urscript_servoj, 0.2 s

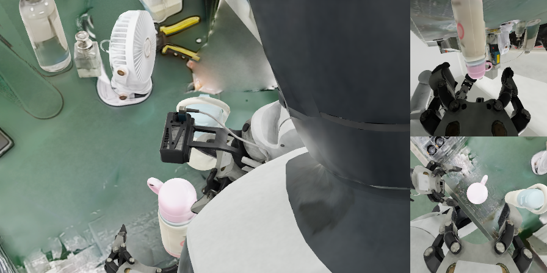R joints -38 -60 24 -134 -42 27 82, 268 47 240, 25 53 -81, 87 -50 -5, 97. L joints 140 -70 -88 -130 -84 22 -5, 235 133 156, 73 -59 -36, 65 75 10, 105. Camera -129 202 1080, 48 -20 -86, -38 -92 0
servoj([-0.6615, -1.0421, 0.4234, -2.3312, -0.7310, 0.4711, 1.4300]) # right
rq_move(49) # right
servoj([2.4453, -1.2168, -1.5281, -2.2732, -1.4695, 0.3835, -0.0943]) # left
rq_move(33) # left

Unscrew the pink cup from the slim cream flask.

servoj([-0.6178, -1.0404, 0.3867, -2.3266, -0.7002, 0.4991, 1.4103]) # right
rq_move(50) # right
servoj([2.4462, -1.2220, -1.5201, -2.2687, -1.4752, 0.3914, -0.0635]) # left
